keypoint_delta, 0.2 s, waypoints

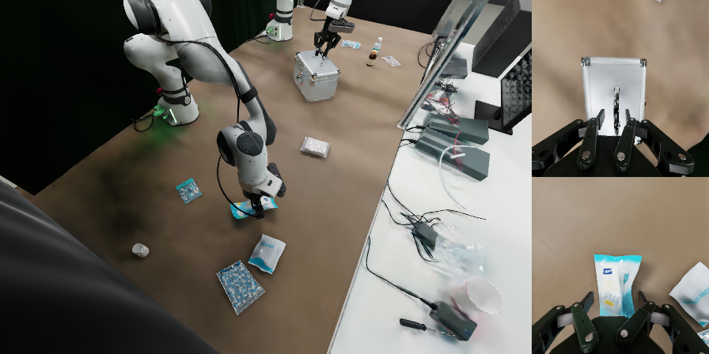R -31 753 385, 0 100 0, 30 0 -95, 88. L 291 568 1163, -18 98 -4, -94 -18 -28, 46. Camera 768, 1 82 57, 100 -1 0

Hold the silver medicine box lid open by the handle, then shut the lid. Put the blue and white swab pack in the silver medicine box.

R501500501500500500498500500 L497504501503500497494500496
